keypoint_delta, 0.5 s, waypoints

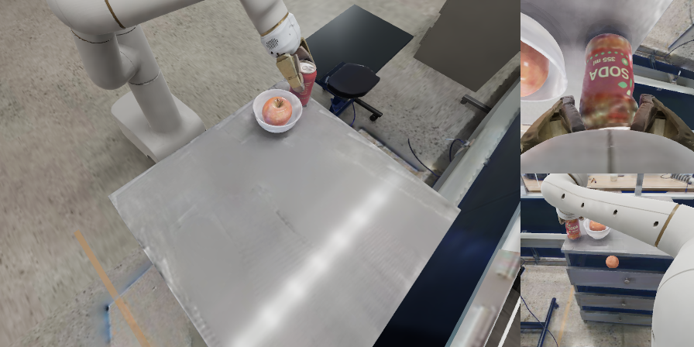R 126 458 524, 58 77 -28, 43 0 90, 74. Camera 545, 1 89 46, 100 -1 0

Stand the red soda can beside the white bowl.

R474464513493500486507500515
